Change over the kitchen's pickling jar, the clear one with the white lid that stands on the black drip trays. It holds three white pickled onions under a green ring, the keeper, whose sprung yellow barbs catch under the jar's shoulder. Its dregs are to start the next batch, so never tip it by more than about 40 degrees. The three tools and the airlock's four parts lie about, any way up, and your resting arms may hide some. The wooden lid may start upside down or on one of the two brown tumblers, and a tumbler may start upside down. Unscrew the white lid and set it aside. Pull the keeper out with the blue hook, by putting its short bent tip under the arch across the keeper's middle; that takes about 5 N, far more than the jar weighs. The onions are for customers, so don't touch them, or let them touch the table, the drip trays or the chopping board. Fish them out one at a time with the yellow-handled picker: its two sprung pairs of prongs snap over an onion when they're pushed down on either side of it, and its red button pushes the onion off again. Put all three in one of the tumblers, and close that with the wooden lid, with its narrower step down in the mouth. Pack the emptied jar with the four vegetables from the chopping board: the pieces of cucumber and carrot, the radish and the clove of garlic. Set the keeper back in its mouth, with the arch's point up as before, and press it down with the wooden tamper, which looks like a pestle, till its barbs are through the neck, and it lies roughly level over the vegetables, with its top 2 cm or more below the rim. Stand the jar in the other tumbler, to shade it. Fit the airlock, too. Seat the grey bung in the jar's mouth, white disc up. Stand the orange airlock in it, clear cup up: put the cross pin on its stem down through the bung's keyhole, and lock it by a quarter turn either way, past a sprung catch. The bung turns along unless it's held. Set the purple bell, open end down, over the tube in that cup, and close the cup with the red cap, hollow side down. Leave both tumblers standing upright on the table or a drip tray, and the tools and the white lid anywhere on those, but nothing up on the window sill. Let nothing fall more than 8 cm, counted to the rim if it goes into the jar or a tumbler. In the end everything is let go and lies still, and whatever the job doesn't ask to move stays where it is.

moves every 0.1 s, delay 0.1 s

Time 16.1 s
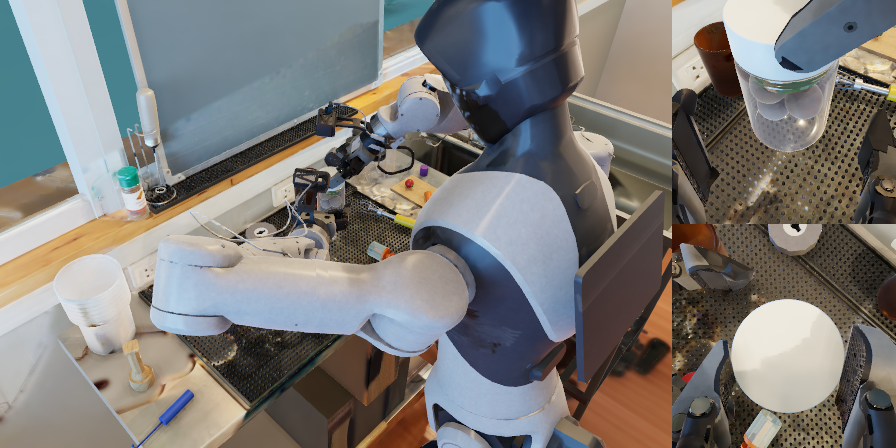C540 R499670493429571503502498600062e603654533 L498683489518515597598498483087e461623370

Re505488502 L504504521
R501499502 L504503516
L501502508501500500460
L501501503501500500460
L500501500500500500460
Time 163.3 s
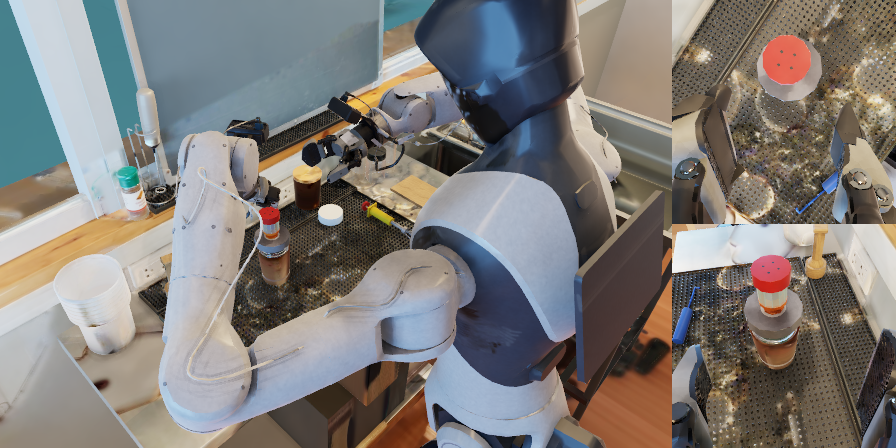C540 R492662487421524443441498581089e617629533 L467660456510576565599498487055e467639343

hold
hold
hold
hold
hold
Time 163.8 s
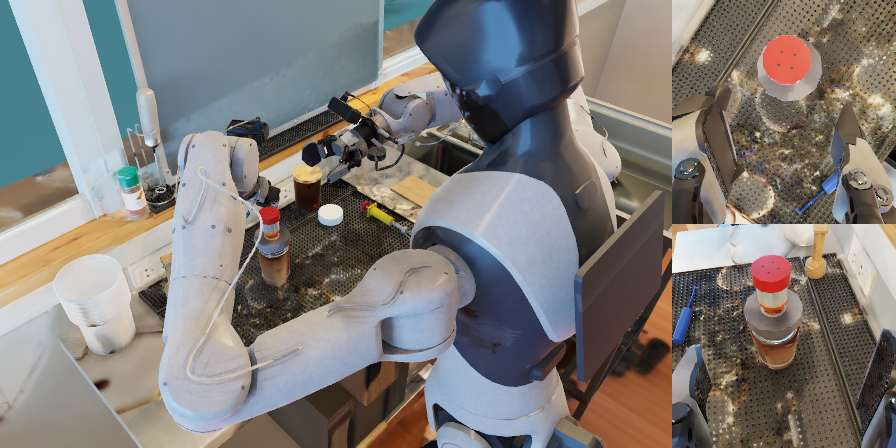C540 R492662487421524443441498581089e617629533 L467660456510576565599498487055e467639343

done
